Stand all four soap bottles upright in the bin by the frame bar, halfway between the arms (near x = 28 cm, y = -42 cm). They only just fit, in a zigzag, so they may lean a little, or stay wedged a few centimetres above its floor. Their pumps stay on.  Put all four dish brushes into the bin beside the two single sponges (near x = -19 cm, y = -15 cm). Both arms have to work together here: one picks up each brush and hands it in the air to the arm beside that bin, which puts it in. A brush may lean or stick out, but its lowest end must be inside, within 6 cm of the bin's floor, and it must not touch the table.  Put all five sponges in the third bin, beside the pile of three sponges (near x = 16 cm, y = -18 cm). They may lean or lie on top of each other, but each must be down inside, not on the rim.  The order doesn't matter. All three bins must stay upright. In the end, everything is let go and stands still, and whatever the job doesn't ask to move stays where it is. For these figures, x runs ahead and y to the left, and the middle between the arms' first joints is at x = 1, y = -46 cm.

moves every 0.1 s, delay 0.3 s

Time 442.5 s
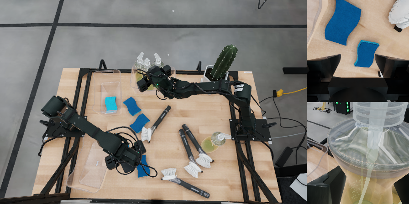C567 R494717384448535578584500555048 L476744276518598490591488541079

R499514500
R500508500
hold
R500498500
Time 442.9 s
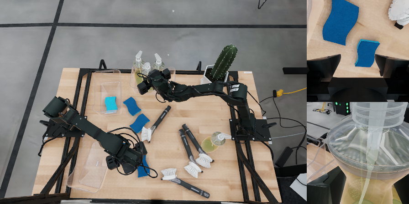C567 R494723384449534579584500555048 L476745275518598489592488538079

R500498500
R500498500
R500498500
R500498500
R500498500
R500497500
R500497499
R500498500
R500498501
R500497500
R500497500500500501515 L504502499501500501500
R500497500500500501515 L507503497502500502500
R502496497500500500514 L511505494502501503500
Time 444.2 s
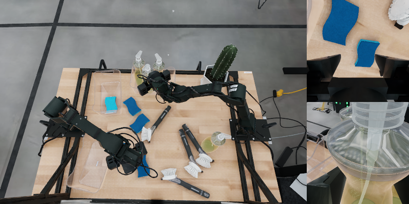C567 R494725384449534579584500555048 L476745275518598489592488538079

R504494493 L513507493503501505500
R512493481500499500500 L516508491504501506500
R519489471 L517509490504501506500
R531487461500486500500 L516510491504501506500
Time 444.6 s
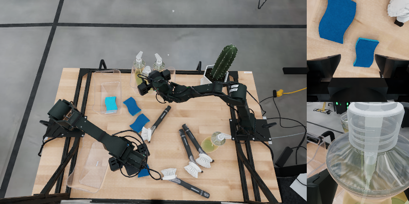C567 R494724383448534579584501555062 L481747273513599492592491538079

R541487456501475499500 L515510493503501505500
R547488455501470498500 L511511495503501505500
R549488454501470498500 L508513495503501505500
R551490455501471498500 L504514497502501503500
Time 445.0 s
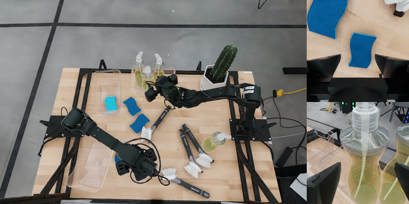C567 R506719369435534568573501569062 L487751270504600497593497536079

R552491456501471499500 L502514498
R553491456502471499500 L500511499
R554492456502471499500 L500510500
R554492455502472498500 L500509500
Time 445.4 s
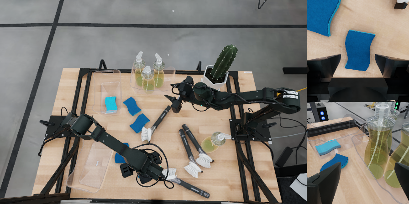C567 R526713351414536538540500592062 L489756268500600499594500535079

R554492455501472499500 L500509500
R554494455501471499500 L500505500
R555495454501471499500 L500503500
R551495455501471499500
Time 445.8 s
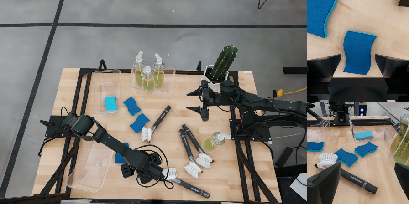C567 R545709335407536506506499600062 L489759268500600499594500535079

R547495456501472500500
R539498461501476500500
R532500465501478500500
R524504468500479501500
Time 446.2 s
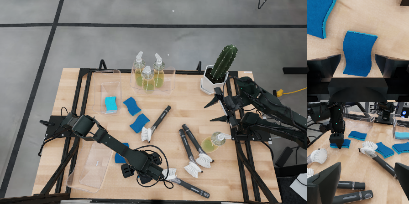C567 R566706317412536470467499594062 L489760268500600499594500535079

R520508468500479501500
R511510476500485500500
R504510485499490500500
R499506494499496500500
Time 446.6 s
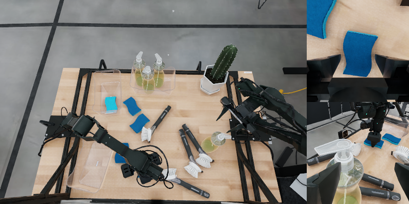C567 R579706303425535444439495579062 L489761268500600499594500535079

R500502498
hold
hold
hold
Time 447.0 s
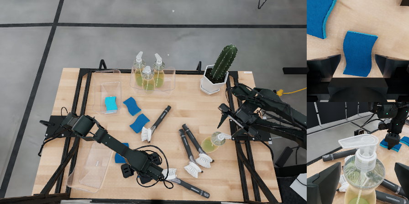C567 R580709297432535435430497572062 L489761268500600499594500535079

hold
R498505499500500500518 L501499500500500500460
R497509497500500500518 L500500500500500501460
R494518495500500500511 L501499501500500500460
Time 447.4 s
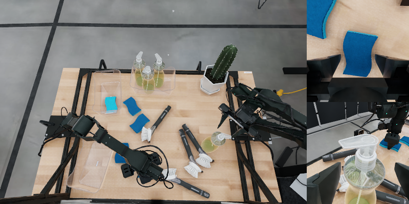C567 R580709297432535436430497572062 L489761268500600499594500535079

R492523493 L500499500500500500460
R490526492 L500500500500500500460
R491527492499501500500 L500499499500500500460
R492523493 L500499500
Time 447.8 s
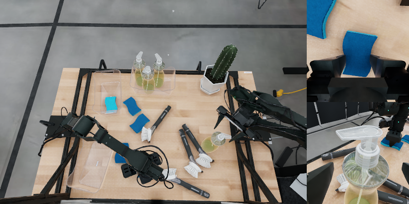C567 R579714296432534435430496571079 L489761268500600500594500535051

R493520494
R495515495
R496513496
R497507498
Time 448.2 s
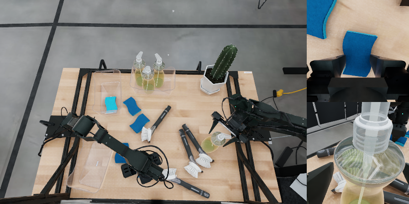C567 R575724293432534435431497572079 L489761268500600500594501535051

R499503500
hold
hold
hold
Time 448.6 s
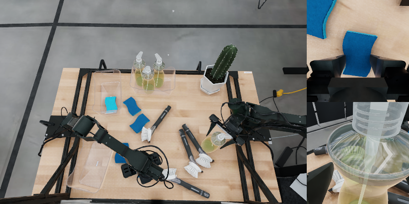C567 R574727292431534436431497572079 L489760268500600500594500535051

hold
R500500499500499501460 L500489500
R500500500500500500460 L499479500
R500501500500500500460 L494470513
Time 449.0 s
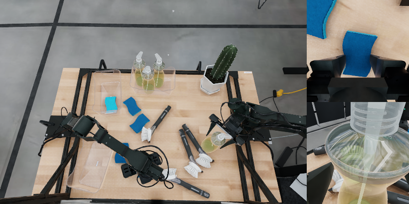C567 R574727292431534436431497572079 L489760268500600500594500535051

R500501500499500500460 L488467526501502500490
R500501500500500500460 L481469542502503501490
R500501501500500499460 L476470550503503500490
L472474556503502501490
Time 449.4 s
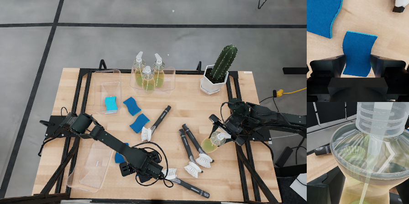C567 R574727291432533435430497571050 L488752271500600500594500535051

L474476557502502501490
L473478559502503501490
L472480559502503500490
L472482559502502500490
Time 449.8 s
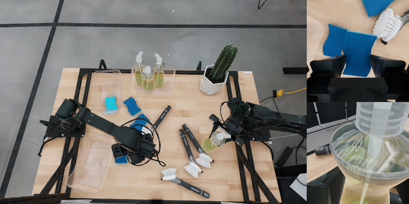C567 R574727291432533435430498571049 L477738294499600503595500531051

L472483559502502501490
L472486560502503501490
L472488560502503500490
L472493561502503500490
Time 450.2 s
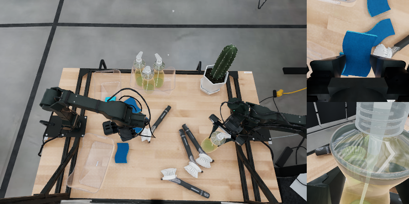C567 R574727291432533435430498571049 L468731315498600505596500528051

L472496561502502500490
L472502561502503501490
L473505561503503500490
L473511561503503500490
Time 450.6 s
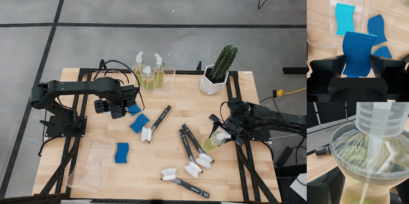C567 R574727291432533435430498571049 L456727339498600507597501525051

L474514560504503500490
L476521553503503500490
L479526546503503500490
L487534529502503500490
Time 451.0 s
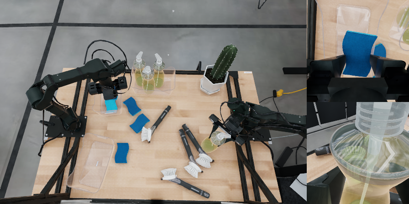C567 R574727291432533435430498571049 L445730364498599510598500521051

L495540514
L500539504
L500536502
L500527501
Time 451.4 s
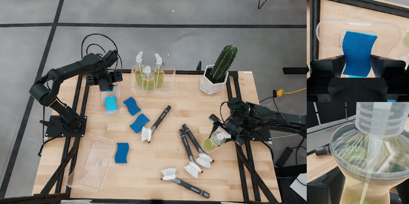C567 R574727291432533435430498571049 L438743380498599514599499516051

L500521500
L500510500
L499504499
hold
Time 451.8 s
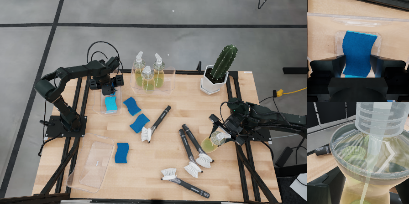C567 R574727291432533435430498571049 L438755380498599513599499517051

hold
hold
hold
R500489500500500501490 L500500500500500500516
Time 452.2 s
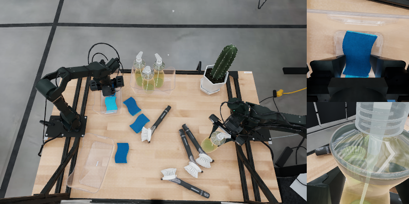C567 R574727291432533435430498571049 L438756380498599513599499517051

R500479501500501501490 L501500500500500500516
R492468512500509501490 L500494500501500500514
R485464523500516501490 L500488501
R475464538500521501490 L500479501
R470467547500522501490 L500474500
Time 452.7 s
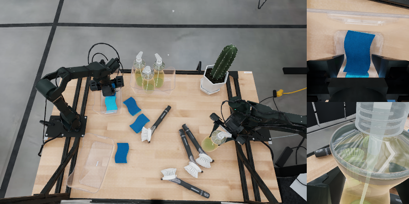C567 R573722293430534438433498574049 L438755380499599514599499516066

R467470552500522502490 L500471499500499500500
R465472554500521502490 L501471498500498500500
R465474553500520502490 L507474493500495501500
R465475554500520502490 L512478489500493501500
